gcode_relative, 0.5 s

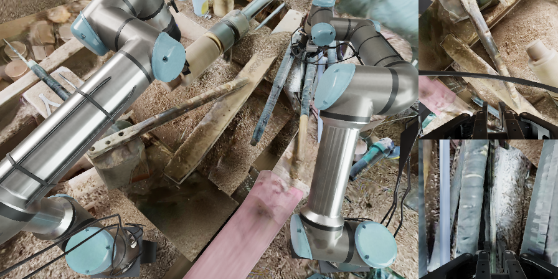R 807 -391 41, -1 -5 -100, 21 98 -5, 18. L 483 118 387, 4 -27 -96, 99 16 0, 21. Camera -17 48 968, 42 1 -91, -2 -100 -2

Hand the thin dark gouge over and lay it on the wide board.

T1 G91 G1 X0.2 Y0.0 Z-2.8 A0.0 B0.0 C0.0 S18.2
T2 G91 G1 X0.1 Y0.0 Z-0.3 A0.0 B0.0 C0.0 S21.2
